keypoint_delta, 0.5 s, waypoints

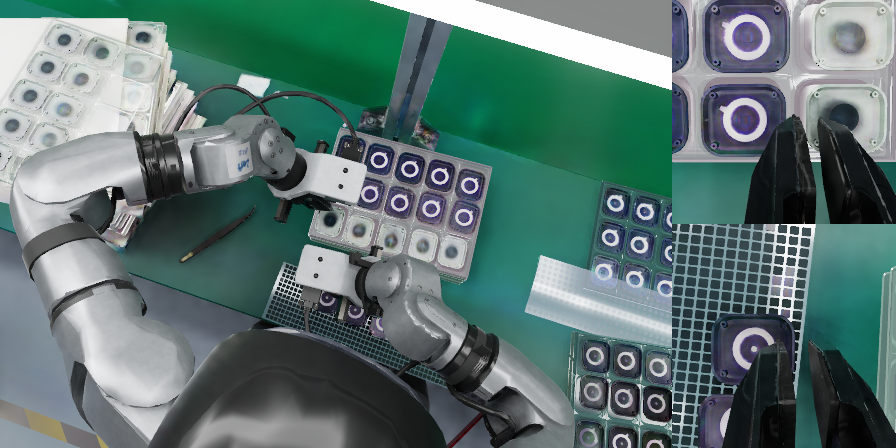R -4 700 75, -46 88 12, 24 0 97, 11. L -9 661 177, 46 88 -13, -27 0 -96, 8. Camera 720, 0 98 22, 100 0 0

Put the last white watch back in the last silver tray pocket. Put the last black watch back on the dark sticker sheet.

R520482495477484511475484502 L500473501502500503499500494
